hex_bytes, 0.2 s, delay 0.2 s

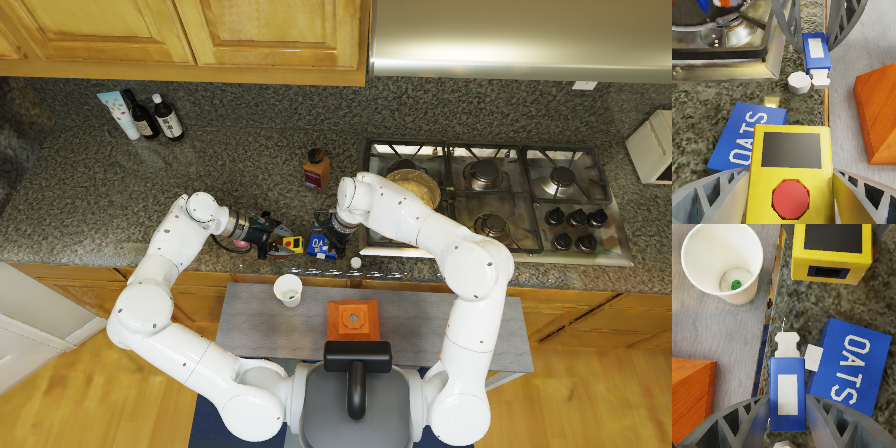R -34 1025 534, -29 96 1, -11 -5 99, 18. L -141 1038 550, 75 66 5, 1 6 -100, 44. Camera 1172, -1 86 51, 100 1 0

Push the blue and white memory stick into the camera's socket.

83184080E7CE7F1854FFF800800800800800800FFF
